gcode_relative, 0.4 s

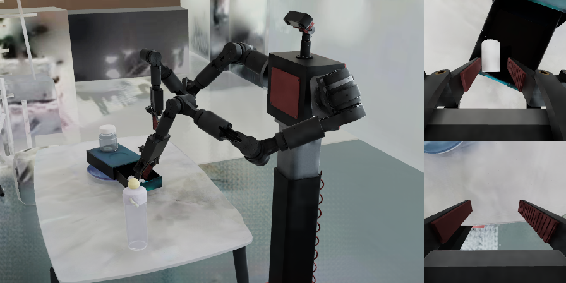R 442 -435 115, 0 0 -100, 1 -100 0, 86. L 613 -26 82, 29 -37 -88, -77 -63 1, 54. Camera 932 1678 859, -32 -88 -34, -94 34 0

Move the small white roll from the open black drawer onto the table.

T2 G91 G1 X1.4 Y-8.4 Z-16.4 A0.0 B0.0 C-0.1 S55.6
